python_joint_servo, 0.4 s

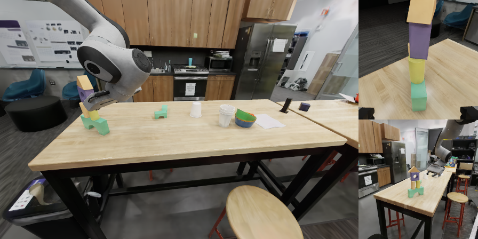R joints 25 28 -56 -125 77 101 -97, 519 -121 189, 30 71 -64, 92 -39 0, 78. Camera 43 -465 414, 86 8 -50, 11 -99 3
arm.servo_j([0.442, 0.482, -0.976, -2.185, 1.336, 1.771, -1.699])
arm.gripper.move(0.078)

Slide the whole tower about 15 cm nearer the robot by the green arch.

arm.servo_j([0.438, 0.503, -0.975, -2.177, 1.350, 1.759, -1.707])
